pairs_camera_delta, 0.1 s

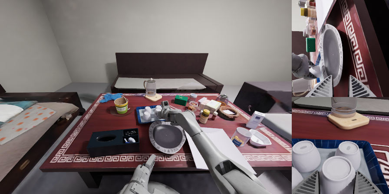R 116 137 886, -15 8 99, 98 -9 16, 62. L 38 326 515, 38 -3 92, -19 97 12, 27. Base. Camera 624, 1 -87 -50

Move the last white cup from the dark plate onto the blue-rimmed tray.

R: position x=-2 y=+4 z=+4 rotation rx=+0.2 ry=+0.0 rz=+0.0 grip=-4 | L: position x=+0 y=+0 z=+0 rotation rx=+0.0 ry=+0.0 rz=+0.1 grip=+2 | base forward=+0 left=+0 turn_left=+0.0
